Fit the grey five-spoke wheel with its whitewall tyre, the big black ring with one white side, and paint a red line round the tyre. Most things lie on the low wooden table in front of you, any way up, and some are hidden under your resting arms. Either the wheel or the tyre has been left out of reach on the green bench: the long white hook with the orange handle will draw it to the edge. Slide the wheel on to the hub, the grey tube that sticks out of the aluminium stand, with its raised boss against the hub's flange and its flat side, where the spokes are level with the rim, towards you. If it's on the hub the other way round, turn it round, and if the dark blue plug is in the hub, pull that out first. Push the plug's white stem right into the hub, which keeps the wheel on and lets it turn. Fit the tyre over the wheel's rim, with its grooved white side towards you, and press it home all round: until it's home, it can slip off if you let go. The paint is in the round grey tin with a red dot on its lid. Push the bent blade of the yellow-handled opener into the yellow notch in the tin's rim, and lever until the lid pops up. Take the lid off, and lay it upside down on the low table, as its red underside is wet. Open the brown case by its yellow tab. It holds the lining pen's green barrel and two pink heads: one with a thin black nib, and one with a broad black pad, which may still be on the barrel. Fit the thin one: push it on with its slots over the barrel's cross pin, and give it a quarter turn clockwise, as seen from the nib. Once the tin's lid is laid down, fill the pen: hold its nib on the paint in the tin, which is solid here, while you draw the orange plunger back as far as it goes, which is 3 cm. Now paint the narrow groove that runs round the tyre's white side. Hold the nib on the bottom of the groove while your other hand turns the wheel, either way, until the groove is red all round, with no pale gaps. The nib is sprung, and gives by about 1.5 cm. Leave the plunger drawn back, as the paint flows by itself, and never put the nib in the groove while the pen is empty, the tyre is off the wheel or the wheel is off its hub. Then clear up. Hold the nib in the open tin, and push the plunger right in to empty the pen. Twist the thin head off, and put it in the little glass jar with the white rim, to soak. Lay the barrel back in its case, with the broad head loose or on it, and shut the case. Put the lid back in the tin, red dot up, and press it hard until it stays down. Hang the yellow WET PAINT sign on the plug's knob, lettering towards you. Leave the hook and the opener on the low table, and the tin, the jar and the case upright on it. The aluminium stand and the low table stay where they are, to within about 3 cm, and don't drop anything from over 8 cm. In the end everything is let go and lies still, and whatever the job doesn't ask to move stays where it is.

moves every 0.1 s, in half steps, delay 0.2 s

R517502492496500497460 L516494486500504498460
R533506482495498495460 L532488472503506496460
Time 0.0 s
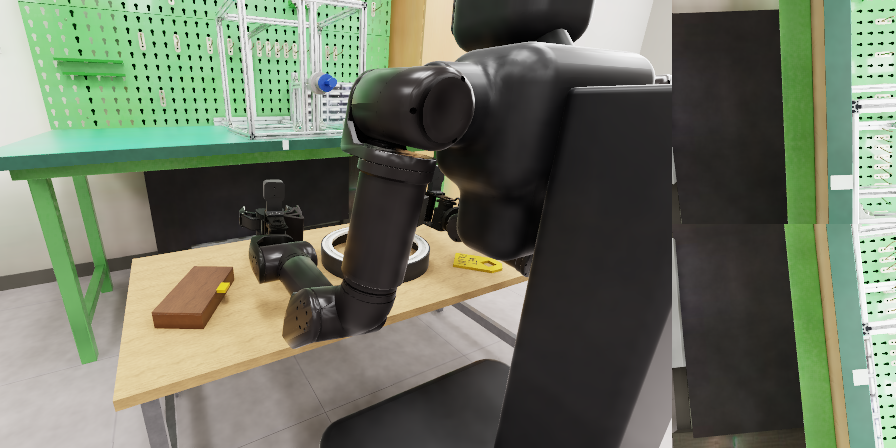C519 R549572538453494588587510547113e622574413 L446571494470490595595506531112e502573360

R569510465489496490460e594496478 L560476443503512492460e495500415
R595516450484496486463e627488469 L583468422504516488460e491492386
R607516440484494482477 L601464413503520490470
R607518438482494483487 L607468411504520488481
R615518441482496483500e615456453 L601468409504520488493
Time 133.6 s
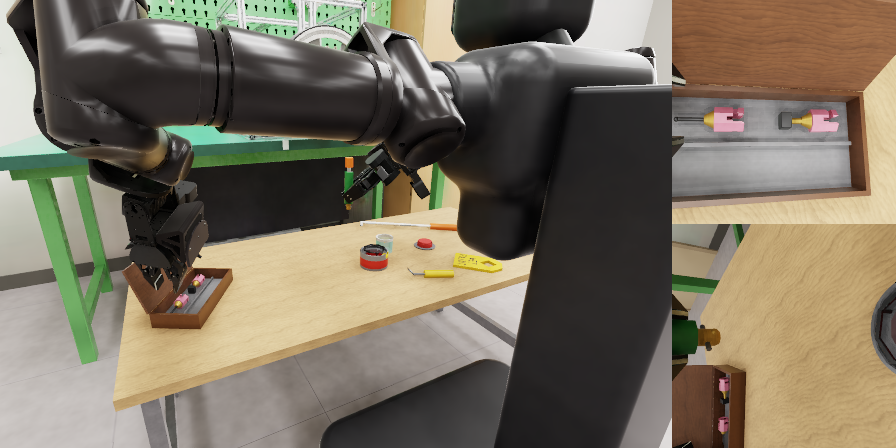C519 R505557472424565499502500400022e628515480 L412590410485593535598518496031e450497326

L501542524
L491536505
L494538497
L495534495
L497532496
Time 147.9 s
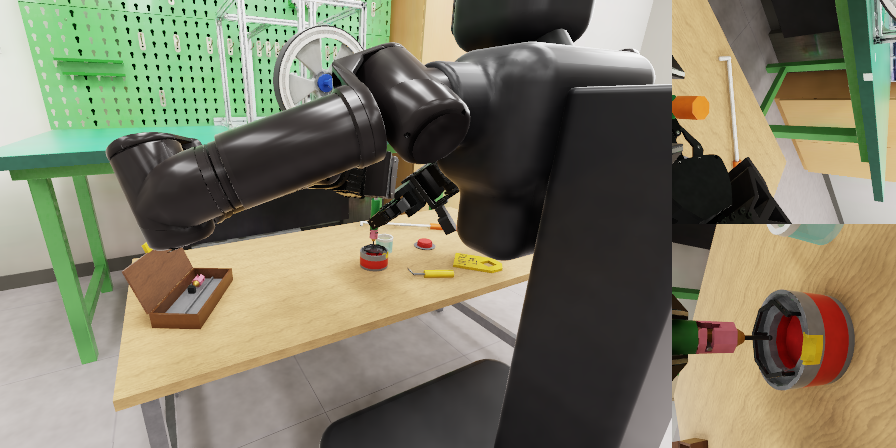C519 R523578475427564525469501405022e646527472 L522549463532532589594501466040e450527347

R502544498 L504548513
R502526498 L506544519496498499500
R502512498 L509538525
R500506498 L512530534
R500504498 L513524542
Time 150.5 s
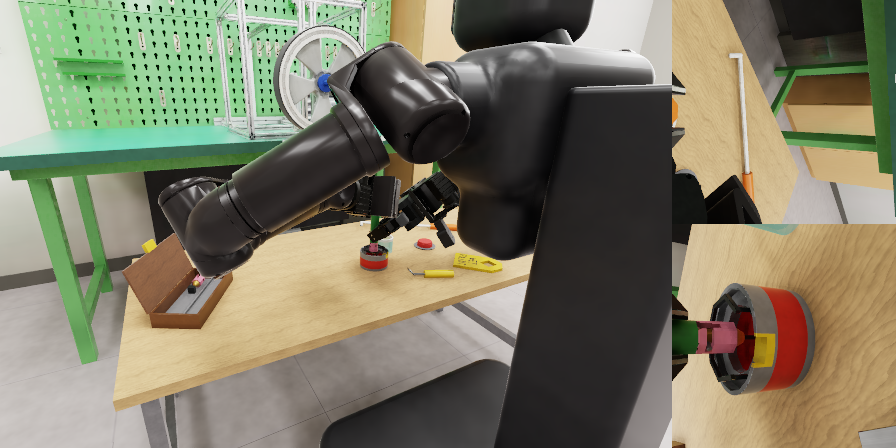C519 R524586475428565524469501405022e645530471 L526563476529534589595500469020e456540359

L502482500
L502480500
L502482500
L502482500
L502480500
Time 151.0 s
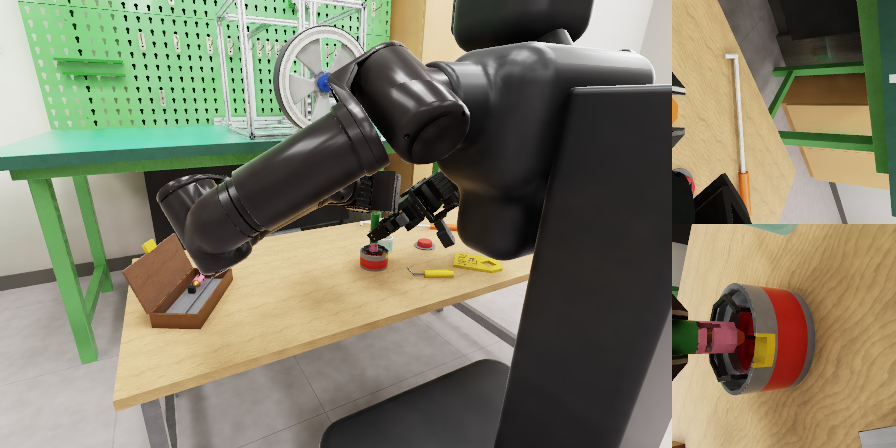C519 R524586475428565524469501405022e645530471 L526560476529534589595500469020e456540360

L502482500
L502484500
L502484500
L502484500
L502484500
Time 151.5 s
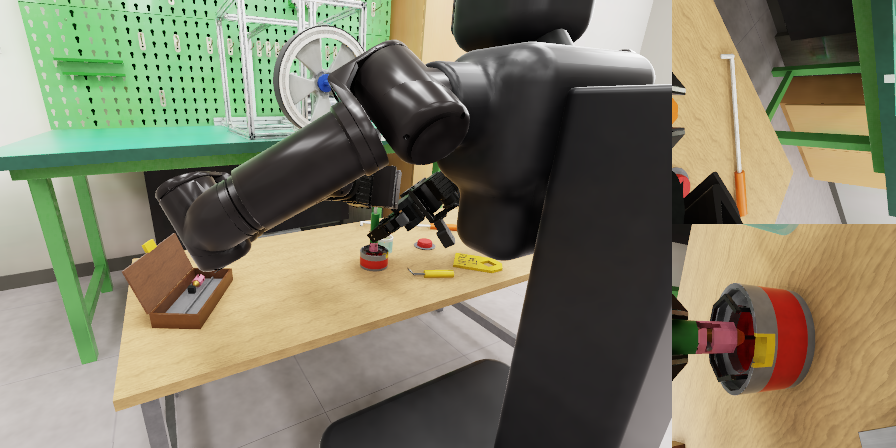C519 R524586475428565525469501405022e645530471 L526557476529534589595500469020e455539360

L502486500
L500486500
L500488500
L502490500
L502492500
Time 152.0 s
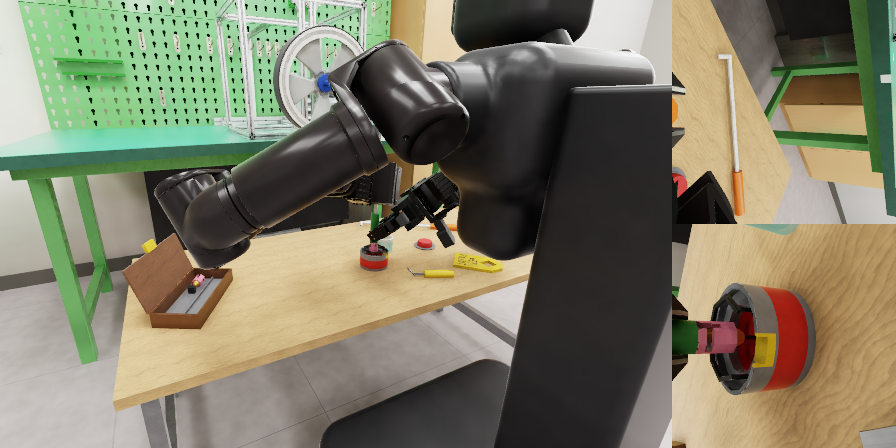C519 R523586475428564524469501405022e645530471 L526556476530534589595500468020e455538361

L502492500
L502492500
L502492500
L502492500
L502492500
L502492500500500500522
L502494500500500498522
L500498502500500500516
L494510503498498502505
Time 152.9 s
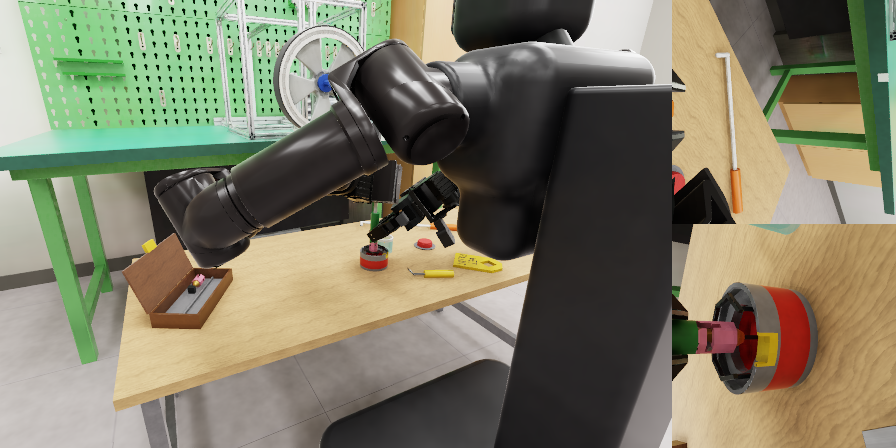C519 R523586475428564524469501405022e645530471 L528553476531533589595499468036e455538361

L492512503
L492512501
L492512501
L486506486
L480500469
R500480500 L468480453500496502500
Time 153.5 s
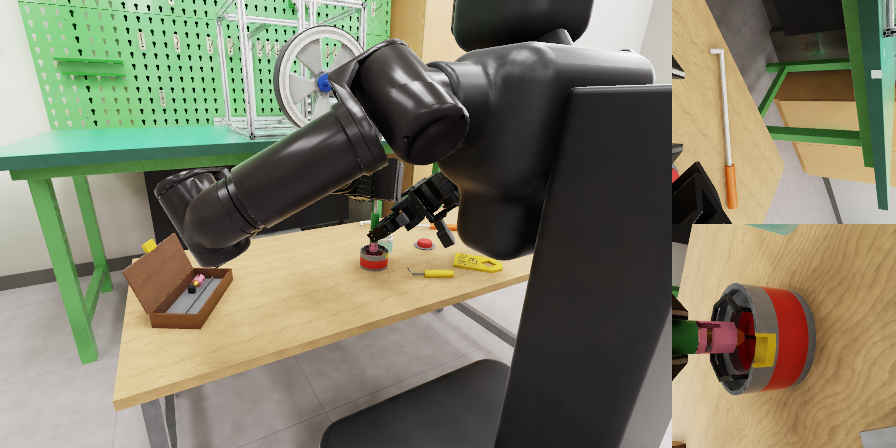C519 R523586475428565524469501405022e645530471 L527553475531533589595499467040e454536359

R500462500 L459466448504494501500
R498436502 L439436474512486500467
R496424503 L428420496514480500467
R493408523523506511490 L422406512518476500477
R490398541546512518490 L421402514520476499494
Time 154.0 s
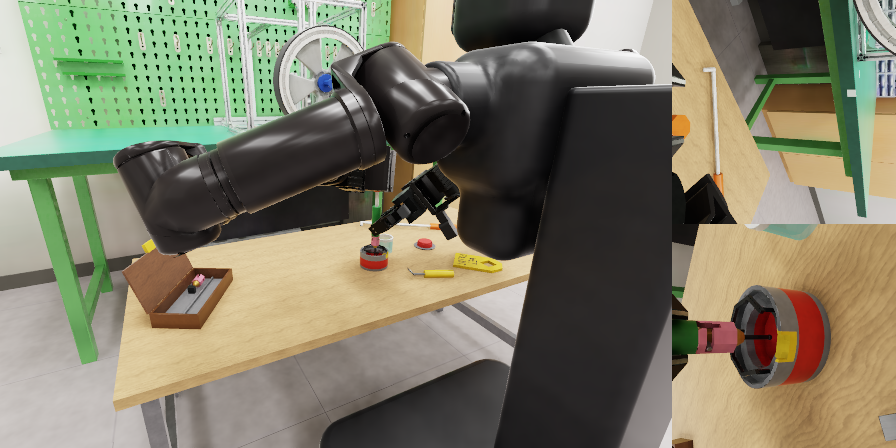C519 R524577474429566524468500405022e646527472 L517539467524526594597500475013e449526348

R492396543558514522490 L421402514520478499500
R490392545563512527490 L420404511520476501500
R492394545565508527490 L422404512520476501500
R494398548565504525490 L426406512520478499500
R494400548565498525490 L440430510514482500500
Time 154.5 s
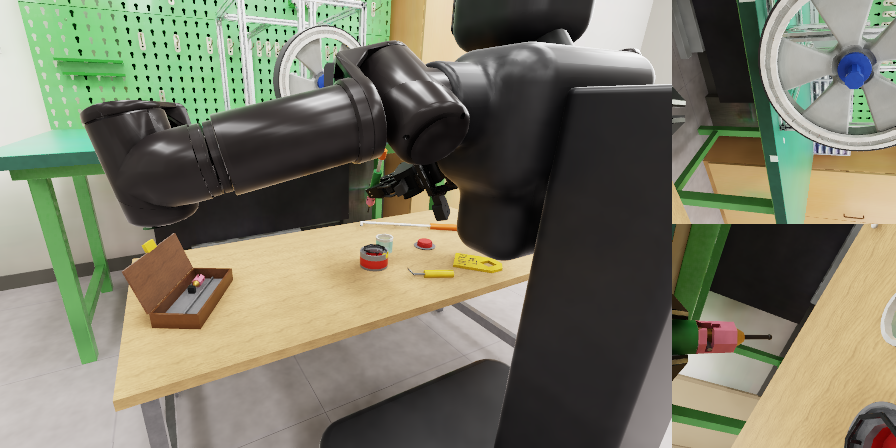C519 R522551488424528559454540421022e647525472 L500513470506507600600500494004e447516343

R493396552567494525490e517498492 L453456508508486501500
R495400554566490521490e521492495 L473482506504492501500e500504498
R497402556566486519490 L481498506e502508498
R496406562562484516490 L487508504
R495414566557482514490 L488510502
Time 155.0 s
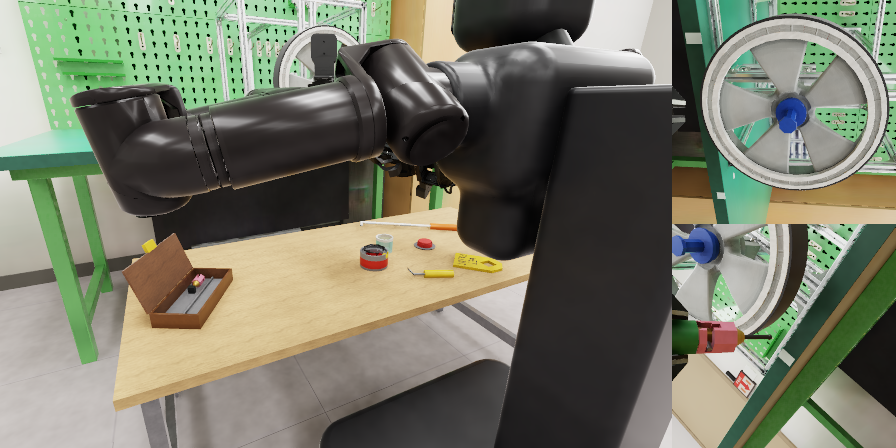C519 R520523500419474553446569451022e649523472 L492501471498498600600499502004e446513342

R487446569535490507490 L488508502
R476478571516498502490 L487508504
R473490553506498503490 L489508505
R479494548e463484517 L490508503
R488496527e480482513 L490508503
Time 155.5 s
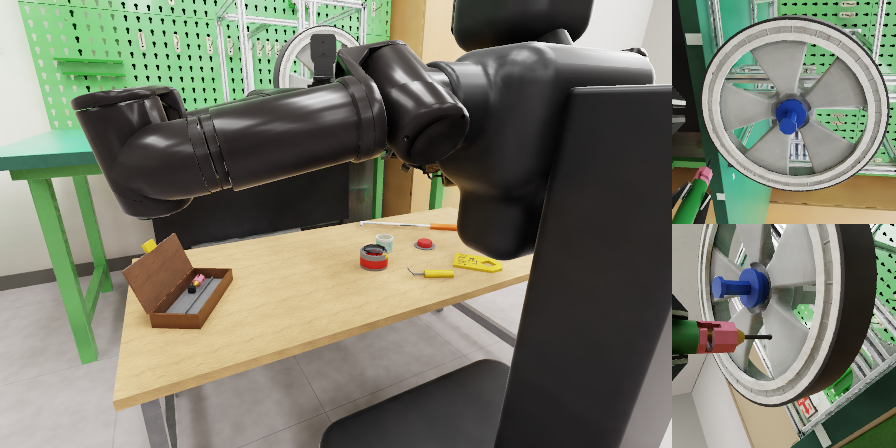C519 R516513516417457536446577467022e646520474 L492501471498498600600499502004e447513342

R495494507 L488508502
R499492496 L487508504
R499494496 L489508505
R499494496 L490508503
R498494498 L490508503
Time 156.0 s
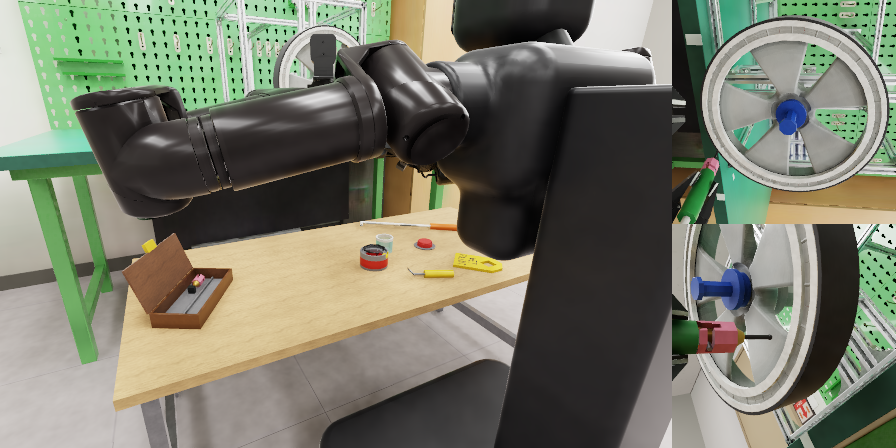C519 R515513519417457536445577467022e642519476 L492501471498499600600499502004e447513342

R498494498 L490508503
R498494498 L487508504
R500494498 L487508504
R500494498 L490508503
R500494498 L490508503
R498494498 L490508503
R499494496 L487508504
R500496498 L487508504
R500496498 L490508503
R500496498 L490508503
R500496498 L490508503
R500496498 L488508502
R500496498 L490508503
L492506503
L492506503
L492506503
L492506503
L492506503
L494506503
L496504501
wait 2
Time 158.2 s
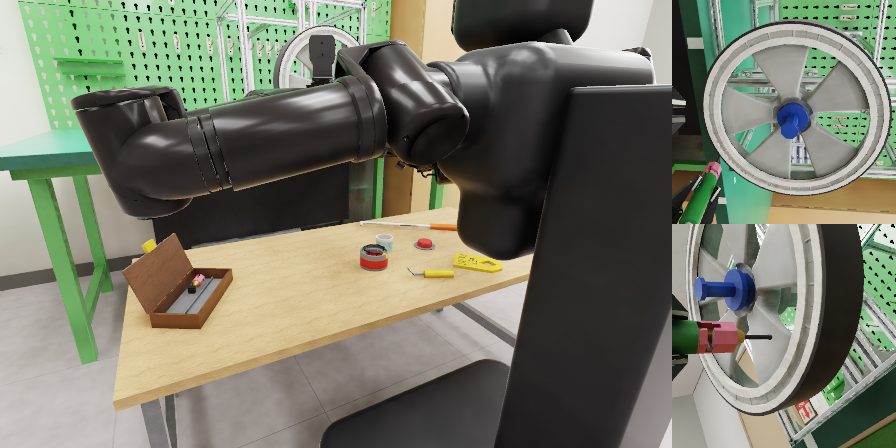C519 R515513519417457536445577467022e642519476 L491502471497499600600500503004e447516345

R497502510 L495502520499498492500
R493504519 L491502537500496484500
R492506527 L486500573504490470500
R492506527 L482500603506486458500
R493504523e483482510 L484500619507486450500
R494502517e485478510 L482498621507484448500
R490502513 L480498622507484448500
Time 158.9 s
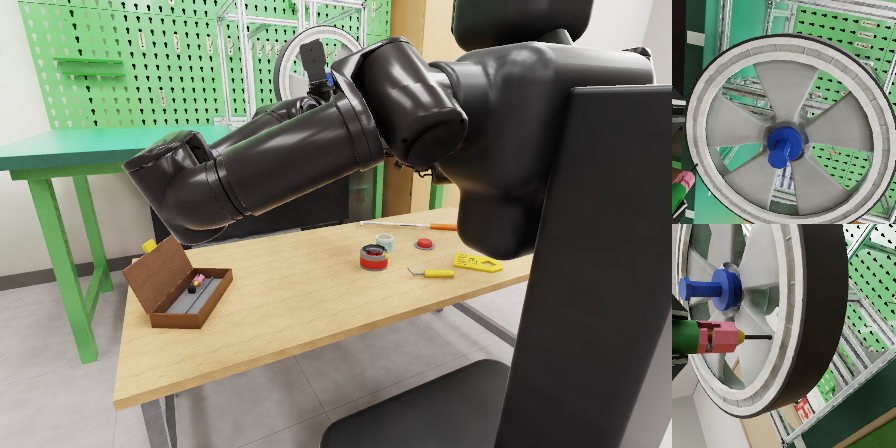C519 R513513524418456536445576466022e639519477 L487502490487498599595471511004e453531364

R490504513 L482500621507484450500
R492504515 L480500618504484452500e585536616
R494504515 L482502617504484454500e590520611
R494504515e485484506 L476498592504488470500
R492502515e485482508 L475498565502496486500
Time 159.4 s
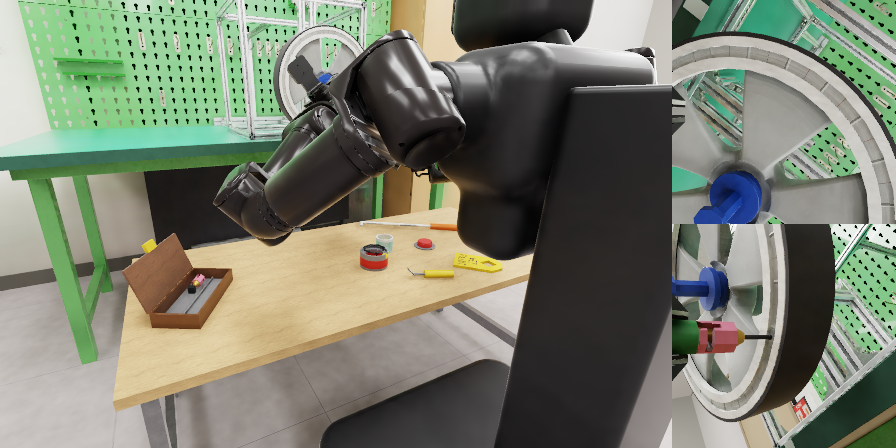C519 R512514527417456536445577467022e636516478 L482502520473501596571433521004e468542392

R495502509 L473498551
R497502504 L476498547
L478498541
L483498536
L491498521
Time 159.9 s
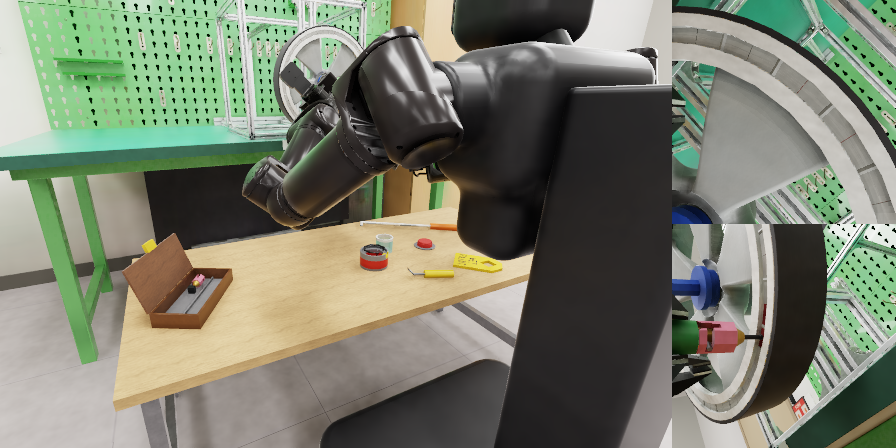C519 R511514529417456536445577467022e634514479 L476502534471502596566428521004e476540403

Re497488504 L499500508
Re497488504 L504500503
L504500503
L504500503
hold
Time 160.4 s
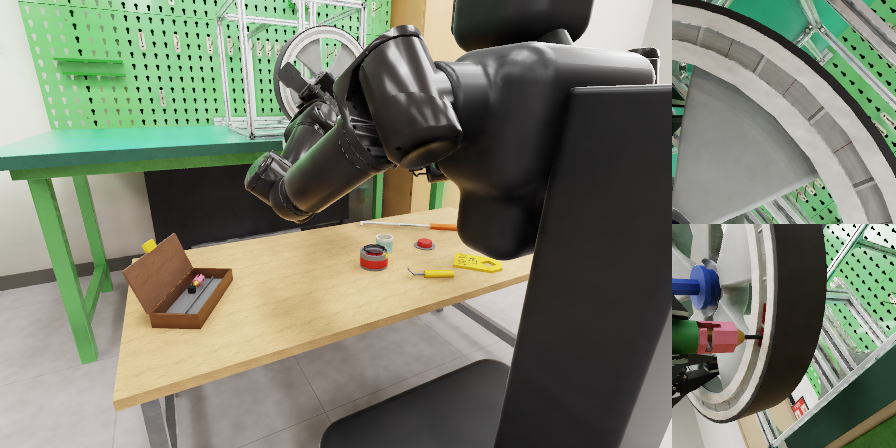C519 R511514529417457536445577467022e633513479 L474501536471502596566428522004e476538405

L504500501
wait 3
L498494498502498500500
L493486495
L491480493504496503500
L487476492504496503500
L485476492504496501500
L485474490504496501500
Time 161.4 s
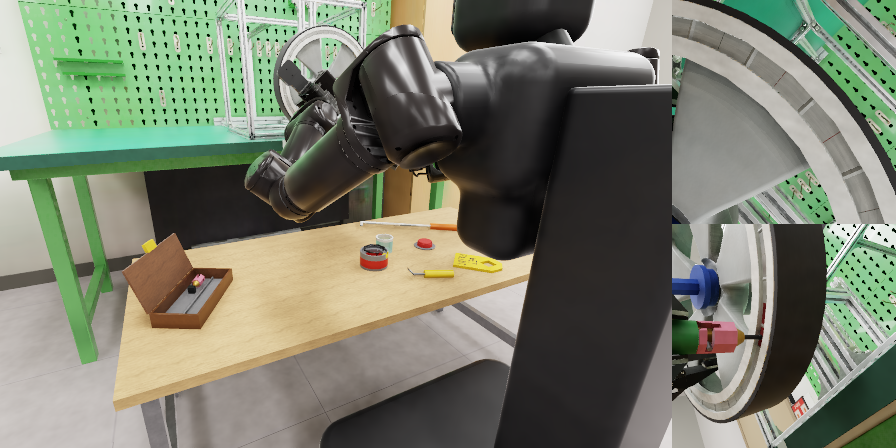C519 R511514529417457536445577467022e633513479 L474499536469500595567429522003e476537405

L485470490506496501500e484484498
L485468492506494501500e484482498
L489470492504494503500
L493472493
L491470493504498503500
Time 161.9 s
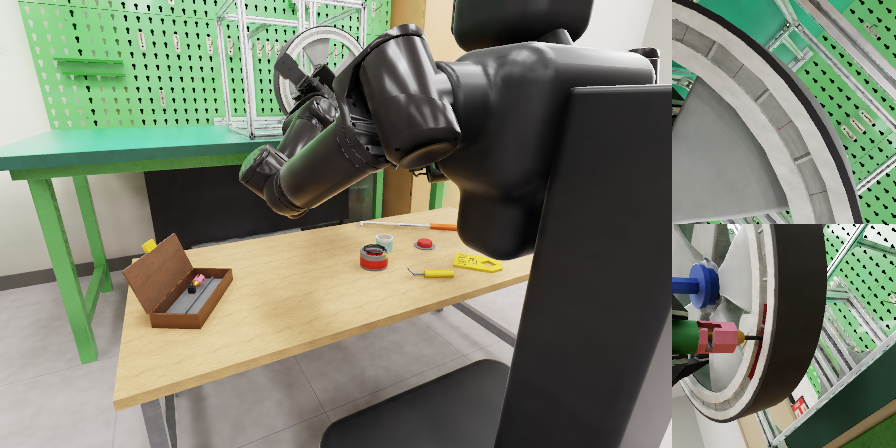C519 R511514529417457536445577467022e633513479 L471494534466498594566428522003e474535405

L491468495506496503500
L493468495506496501500
L495468495504496501500
L497470496
L497468496504496501500
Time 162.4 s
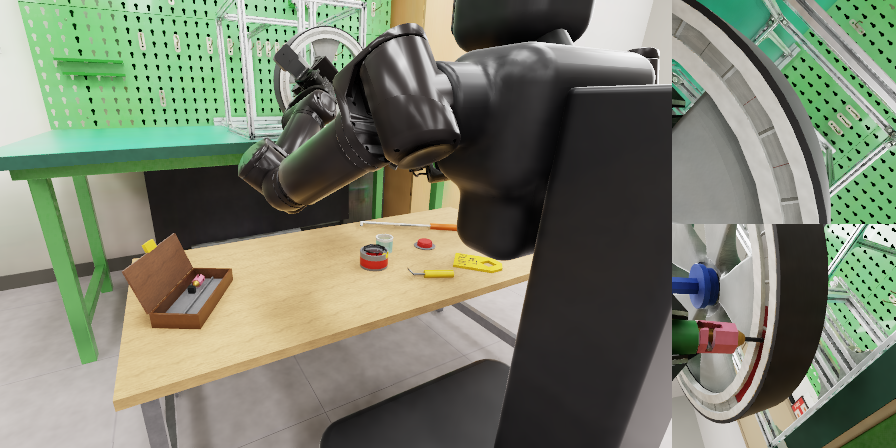C519 R511514529417457536445577467022e633513479 L470488533464495593567429522003e474533406

L498468498506496501500
L500468498
L502470498e493480505
L502470498504498501500e493478505
L504470501
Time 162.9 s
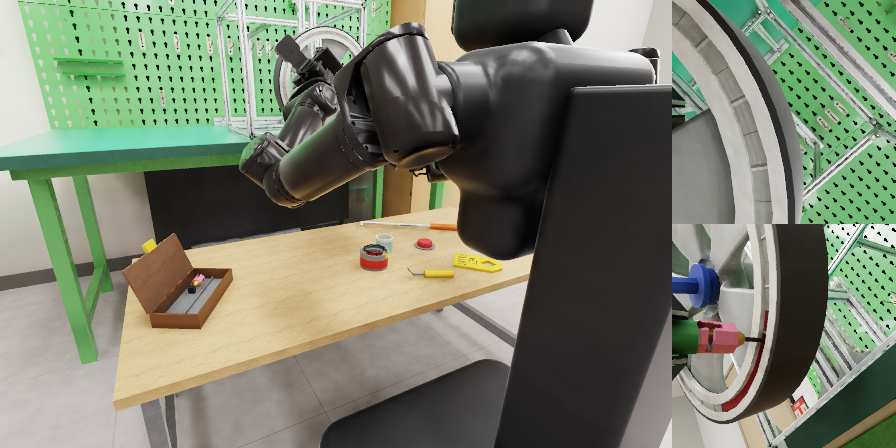C519 R511514529417457536445577467022e633513479 L470482533463493592566428521003e474530408

L504474501502498502500
L506474503502498500500
L510474503
L512474504502498500500
L510474503
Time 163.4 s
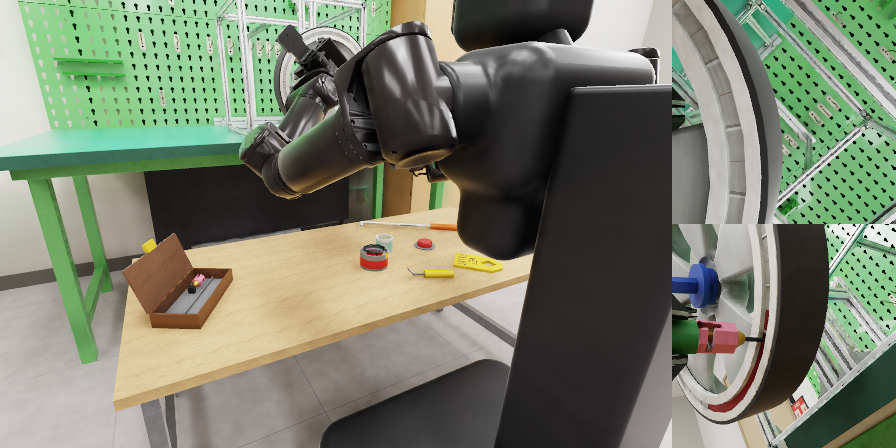C519 R511514529417457536445577467022e633513479 L472476533461491592567428521003e474526410

L514476504
L514476504502498502500
L516478504e497476508
L515480506e495474507
L515480506
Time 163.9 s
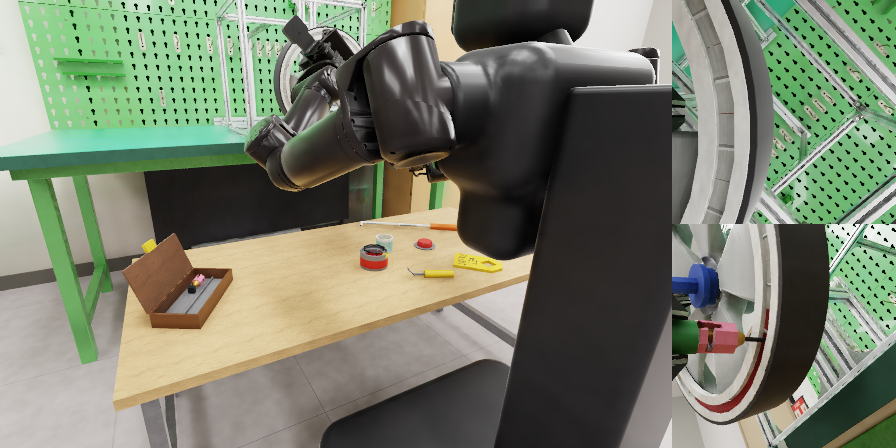C519 R511514529417457536445577467022e633513479 L475471534460490591567428521003e475523413

L517480506
L519480507
L519482507
L519484507
L521484509500502500500e501476508
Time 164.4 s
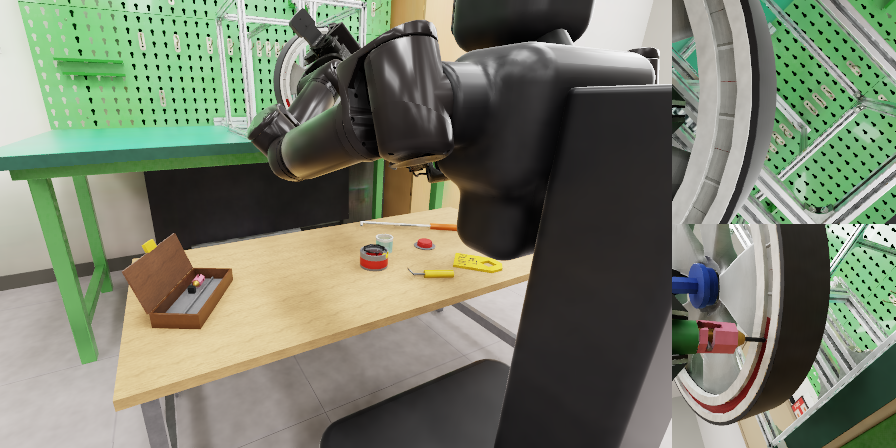C519 R511514529417457536445577467022e633513479 L479467536460490591567429521003e476518415

L521486509e499472508
L521486509
L521490509498502500500
L523492509
L523492509
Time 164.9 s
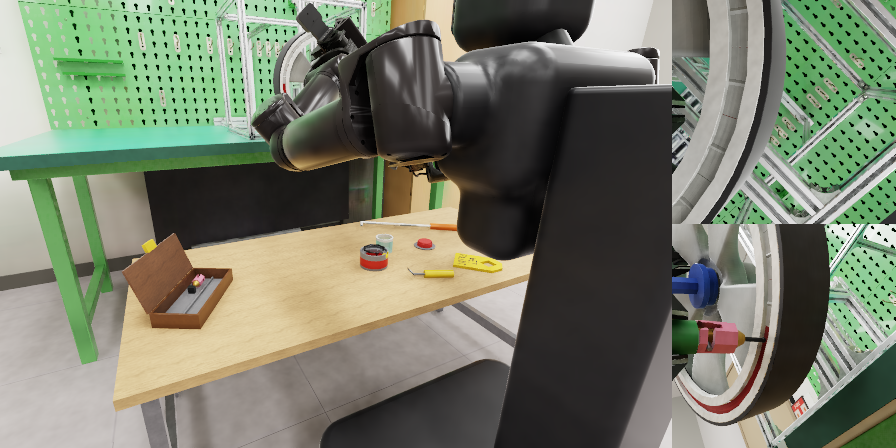C519 R511514529417457536445577467022e633513479 L484464538461490592567429521003e478514417

L523494511
L523496511498502500500e503476506
L523498509e499474504
L523496509498502502500
L521500511
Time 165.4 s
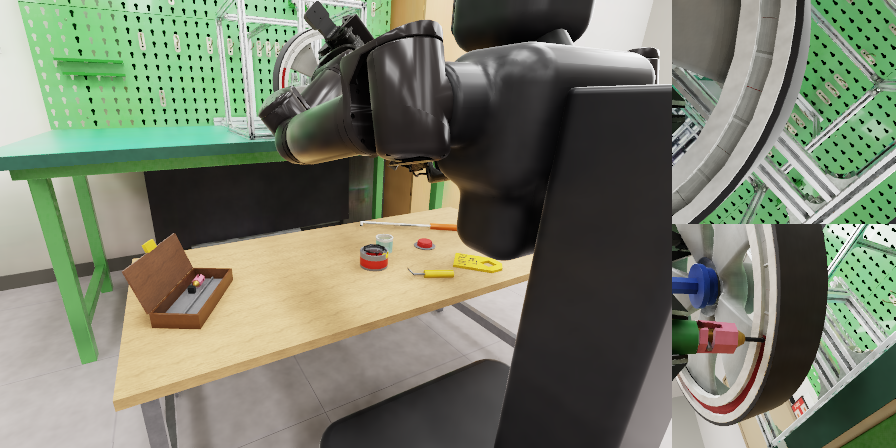C519 R511514529417457536445577467022e633513479 L489463540463492592567428520003e480511419

L525502511496504499500
L525504511
L525504511498504500500
L523506511496504499500e503480504
L523508511e501478504
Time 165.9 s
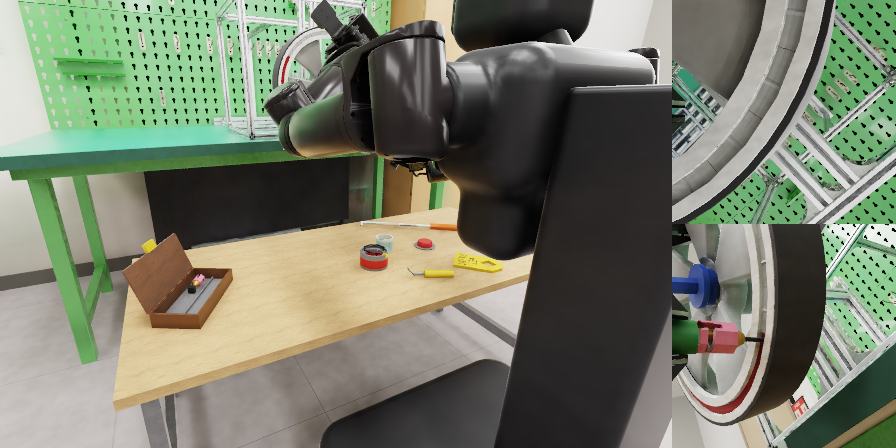C519 R511514529417457536445577467022e633513479 L494463543465494593567429521003e482508421

L521506511498502502500
L519510511
L523512511496504499500
L523514511496504499500
L521514511496504499500
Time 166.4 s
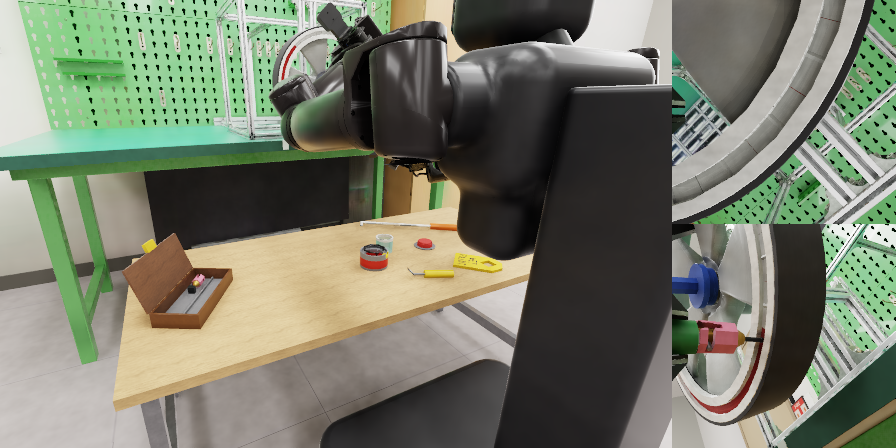C519 R511514529417457536445577467022e633513479 L499465546467497594567429521003e484505422

L521516511496504499500e502484502
L519518511496504499500e500484500
L517518508496504501500
L513518508
L515522508496502499500
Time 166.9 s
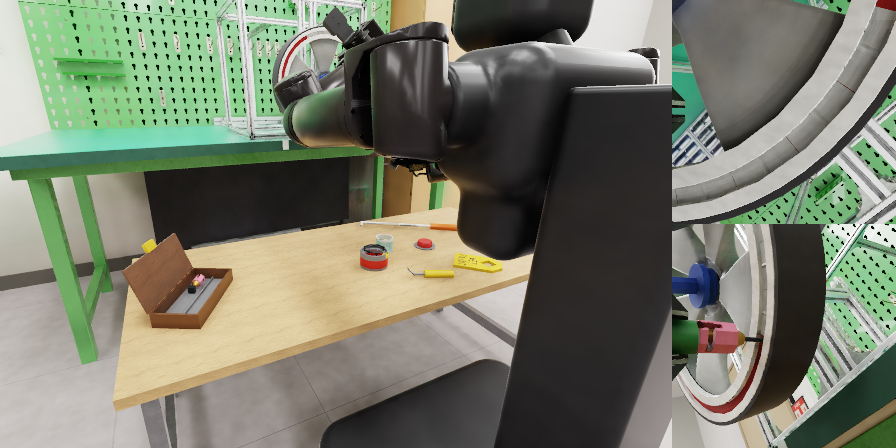C519 R511514529417457536445577467022e633513479 L504469548470500596567429521003e485504423

L515526510496504499500
L513528510494504499500e498494500
L511530508494504499500e498492500
L505516505
L500504502
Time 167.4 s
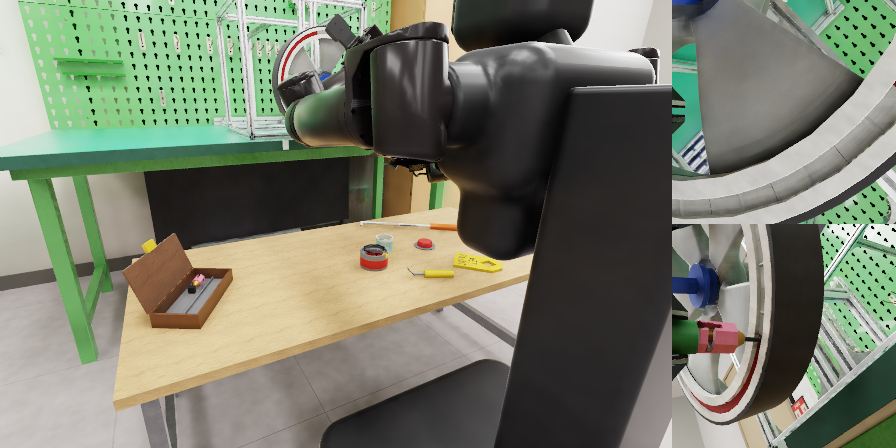C519 R511514529417457536445577467022e633513479 L508474550474504596567429521003e486504424

hold
hold
L500510502
L503518504498502498500
L505526505
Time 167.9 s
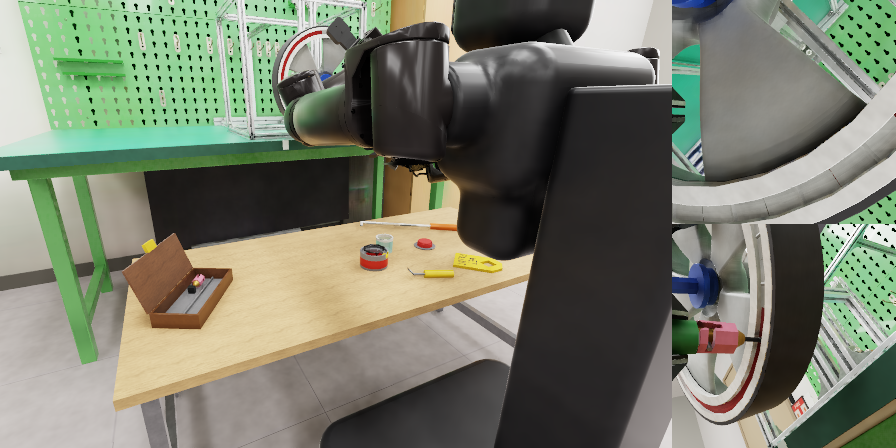C519 R511514529417457536445577467022e633513479 L508475550474503596567429521003e486504423

L507532505494502497500
L507532505494504499500
L505530505496504499500e494498497
L501532504496502499500e492498497
L502530502496502501500
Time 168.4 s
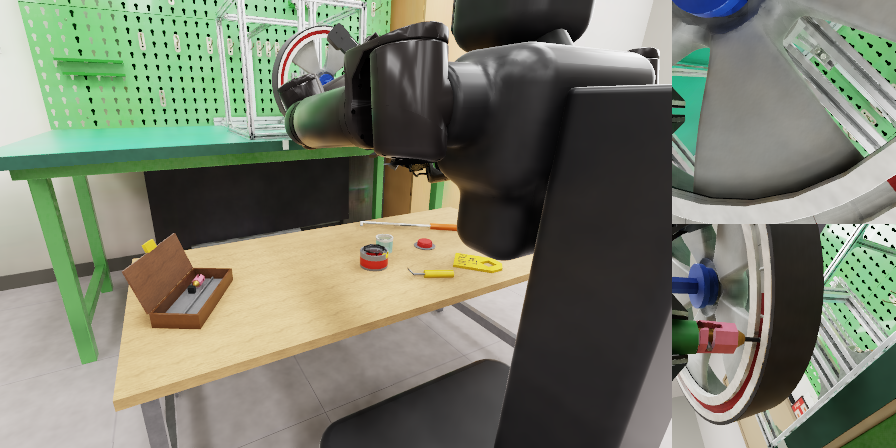C519 R511514529417457536445577467022e633513479 L509480551477506597566428521003e486505423

L502526502
L498528502496502499500
L498532502
L496532499496502497500
L496532499
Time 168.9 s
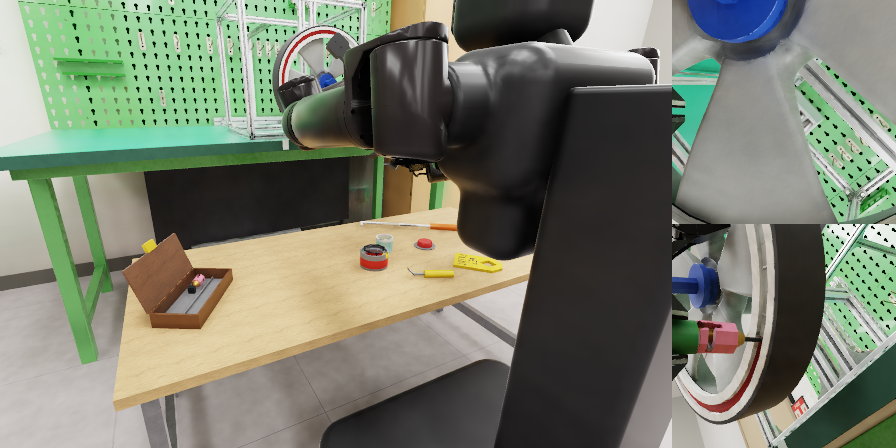C519 R511514529417457536445577467022e633513479 L509486552478508597567429521003e485506423

L492532499496502499500
L490532499e485500492
L490530499e485500492
L488528496498502502500
L488526496
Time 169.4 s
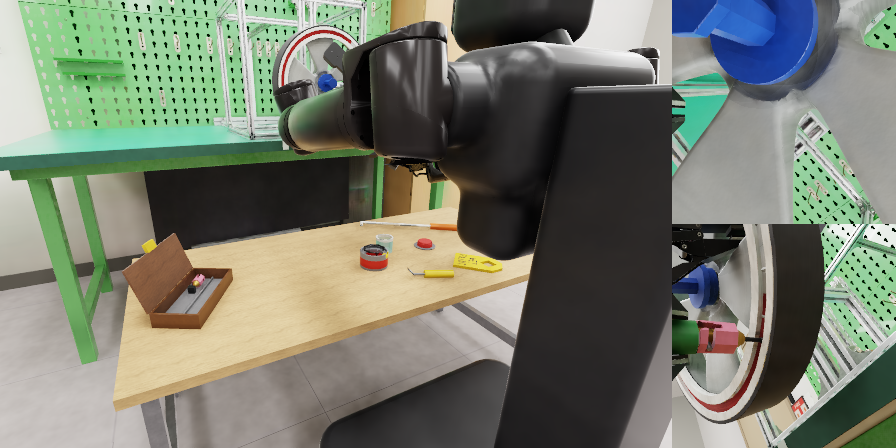C519 R511514529417457536445577467022e633513479 L508492552480510597566428522003e483508421

L486528496
L484530496
L485528494498500498500
L483526494
L481524493
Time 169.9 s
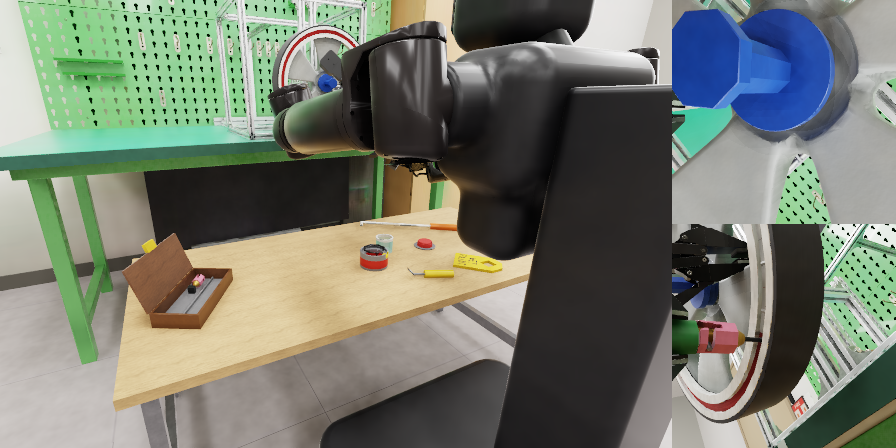C519 R511514529417457536445577467022e633513479 L506497551481511598567428520002e480510419

L479524493
L477524493
L477522493498498500505
L477522493498498500505
L475520491
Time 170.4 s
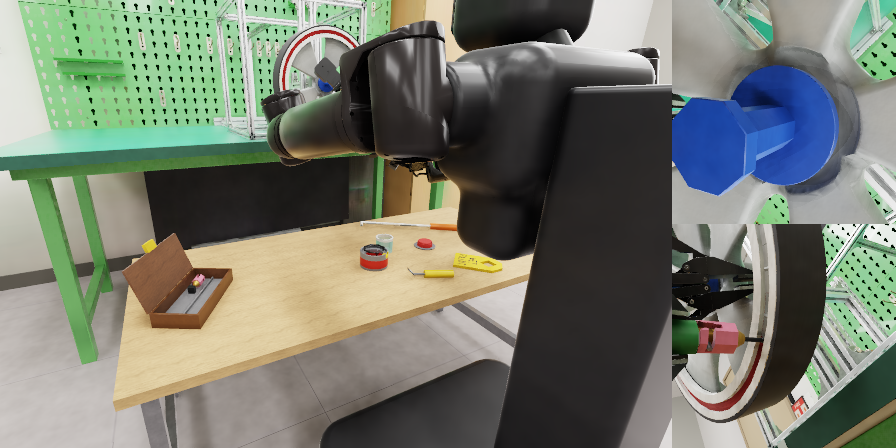C519 R511514529417457536445577467022e633513479 L502501549482511598566428521002e477512417

L475520491
L473518490
L473516490500496500500
L473514490
L473514490
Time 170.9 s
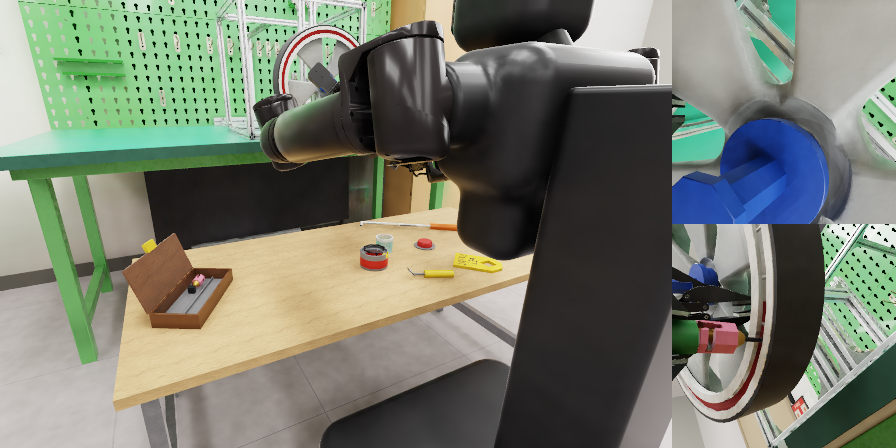C519 R511514529417457536445577467022e633513479 L498505547481511598566428521003e474514414

L473510488502498502500
L471508488
L473508488502496500500
L473506488
L473506488502496500500
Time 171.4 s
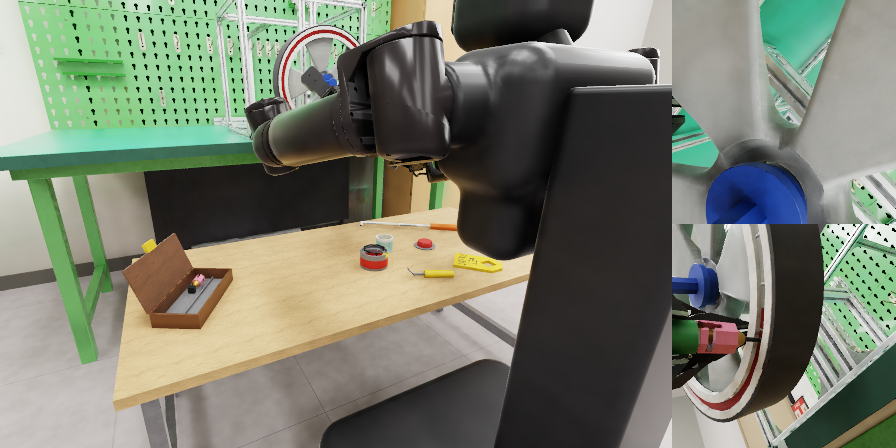C519 R511514529417457536445577467022e633513479 L492506545480510597567428521004e471516411

L471502488
L471500488502496500500
L471498488
L473496488504496501500
L473492488504496501500
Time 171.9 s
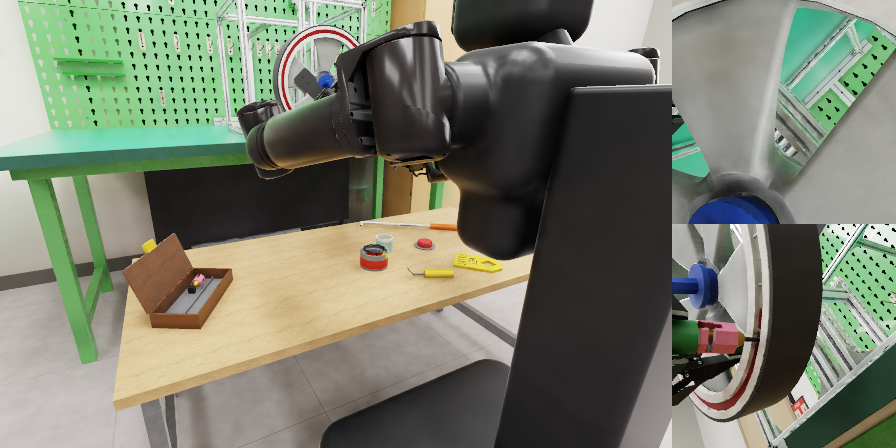C519 R511514529417457536445577467022e633513479 L487507542478509597567429522004e468517408

L475492489504496501500
L477490489504496501500
L477490489504496501500
L475488489504496501500
L475486489504496501500
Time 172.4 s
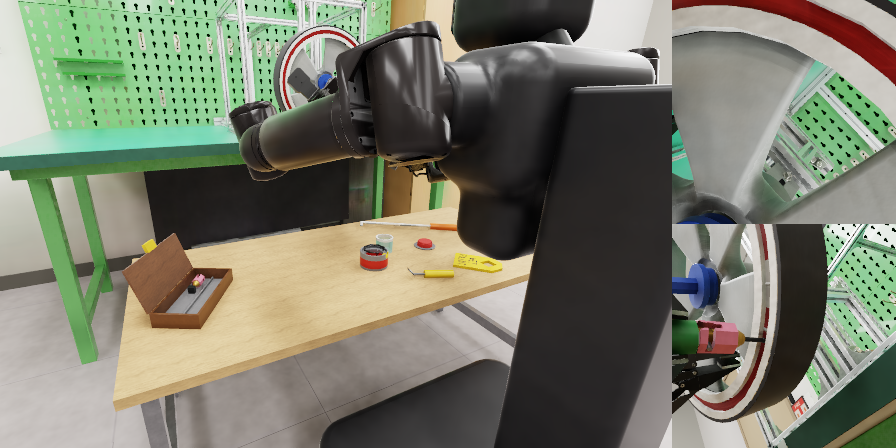C519 R511514529417457536445577467022e633513479 L482506540475506597567429522004e466517406

L477484489504496501500
L480482487504496501500
L480480487504494501500
L479480489504494501500
L481478489506496501500
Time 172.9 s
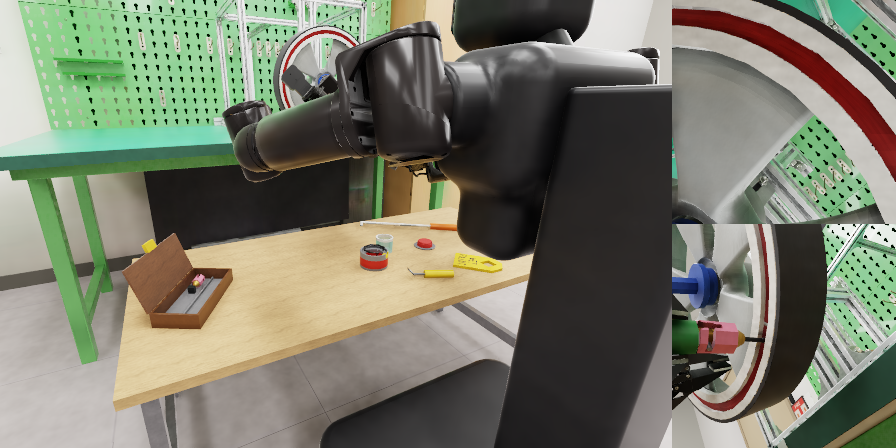C519 R511514529417457536445577467022e633513479 L477503537471503596566429522004e464517404

L481476489506496501500
L481474489506496501500
L483472492504496503500
L485472492504496503500
L485470492506496501500
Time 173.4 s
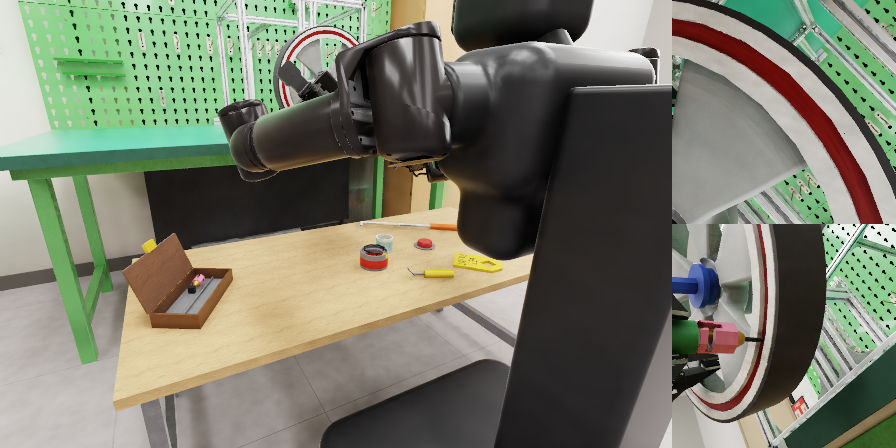C519 R511514529417457536445577467022e633513479 L473499535469500595566429522004e462516402

L487470492506496501500
L489470492506496501500
L489470492504496501500
L489470492504496501500
L493478495
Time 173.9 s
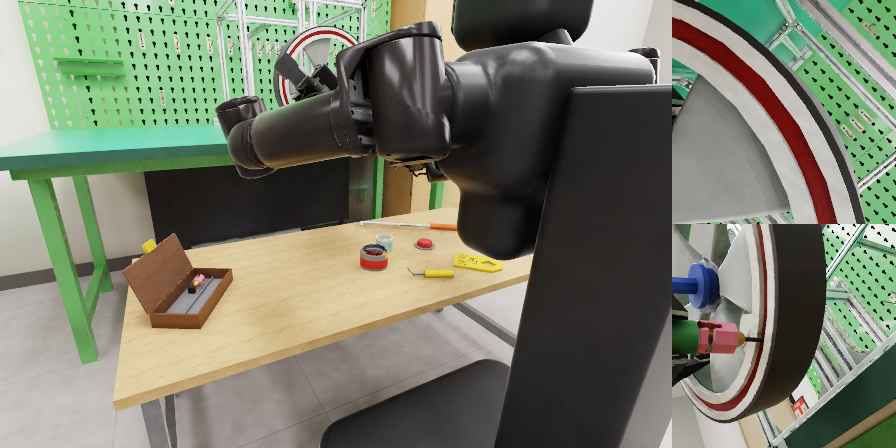C519 R511514529417457536445577467022e633513479 L471494534466497594566429522004e462515402

L497486496
L498494498
L498494498
L498494498
L498494498
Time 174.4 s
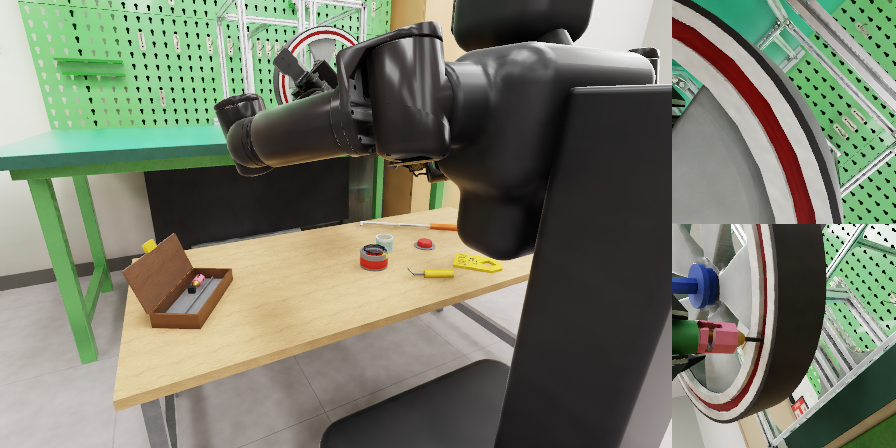C519 R511514529417457536445577467022e633513479 L470492533465496594567429522004e461514402

L498494498
L498494498
L498496498
L498496500
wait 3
R508500487 L505506493
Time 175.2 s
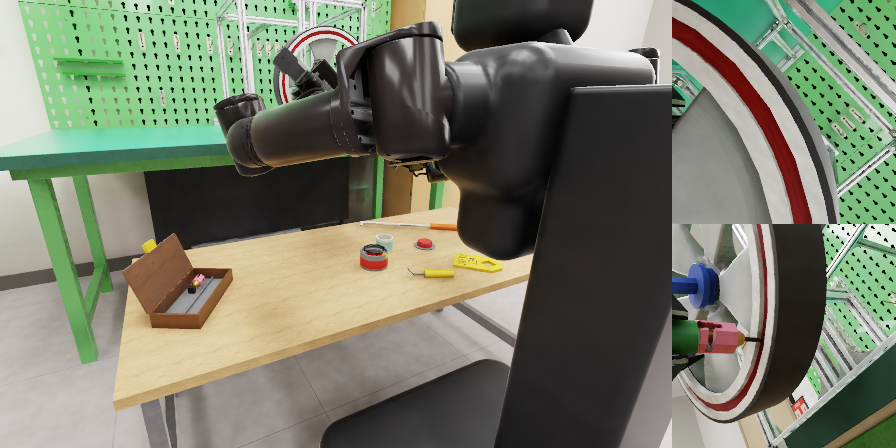C519 R511514529417457536445577467022e634513479 L470491533465496594566428522004e461514401

R513498476 L512512485498502500500
R517498464 L528512455
R518496458 L538510428
R518498454 L552504428497504510500
R518498454 L556504441494506517500
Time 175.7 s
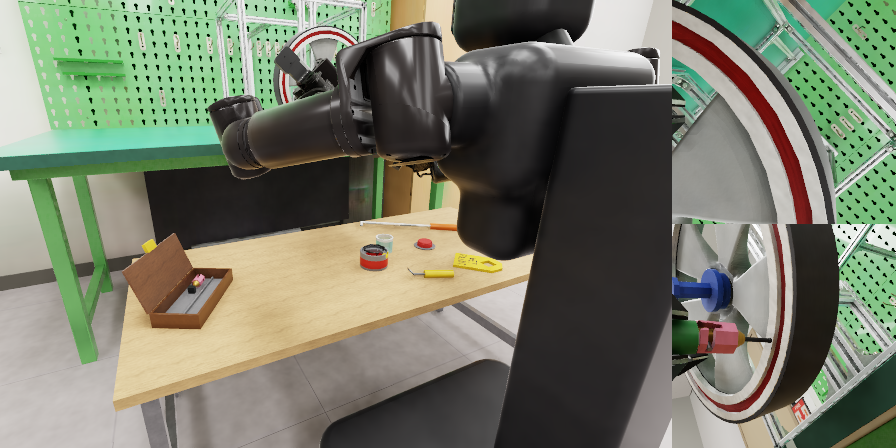C519 R514513523418457536445577467022e638512479 L474491525465496593566428522004e459514398

R516498460e523480497 L564496474487512539500
R515498464e519478496 L570484501482516558500e492462499
R509498479 L569474513481516568500e497448508
R503500490 L569472515481516568500
L562470518482516562500
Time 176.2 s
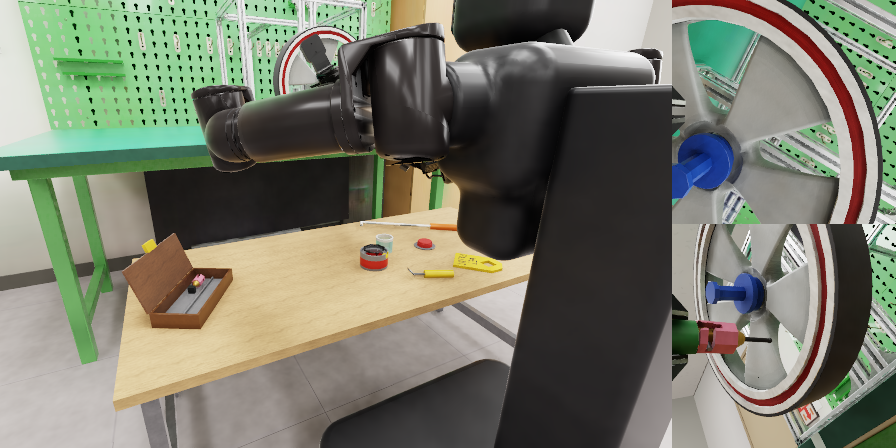C519 R518512515417456536445577467022e643509478 L490490519476497597590462521004e455508394

L554474521482514558500
L523482527492508533500
L498492532499502510500
Re496488503 L487506520
Re496488503 L495508507
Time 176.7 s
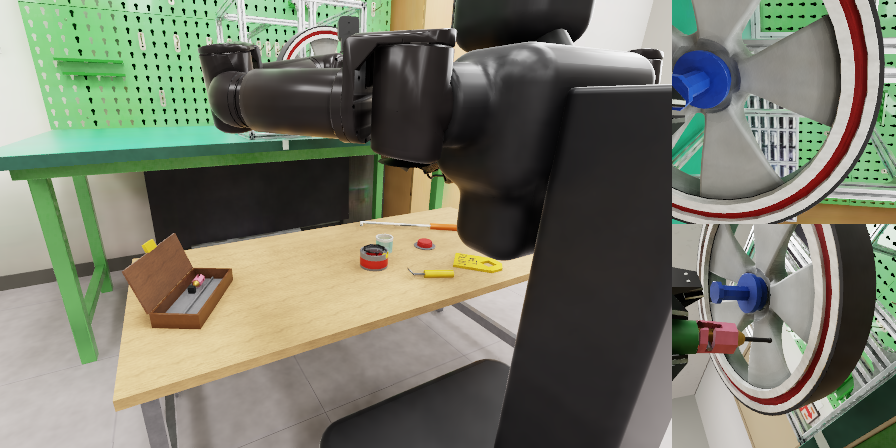C519 R518512514417457536445577467022e644508478 L499484525486500599599499514004e457495398

L502506502
L502506502
L502506500
L502506500
L500506500
L500506502
L502506502
L500506500
L502506500
L502506500
L500506500
L500506500
L502506500
L502506500
L500506500
L500506500
L502506500
L502506500
L500506500
L500506500
L502506500
L502506500
L502506500
L499506504
L499506506
L497504506
L497504506
